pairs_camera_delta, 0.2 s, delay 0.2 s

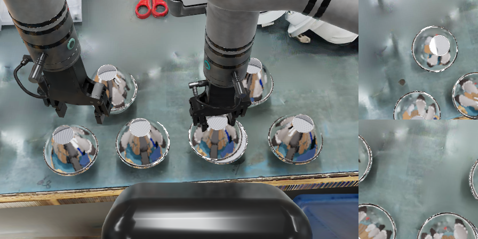R 60 0 699, 1 48 88, 98 -18 9, 41. L -141 -13 635, 1 48 88, 98 16 -10, 53. Camera 731, -1 -48 -88

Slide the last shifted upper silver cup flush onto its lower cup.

R: position x=+8 y=+2 z=-2 rotation rx=+0.0 ry=-0.1 rz=+0.1 grip=-2 | L: position x=+0 y=+0 z=+0 rotation rx=+0.0 ry=+0.1 rz=+0.1 grip=-1
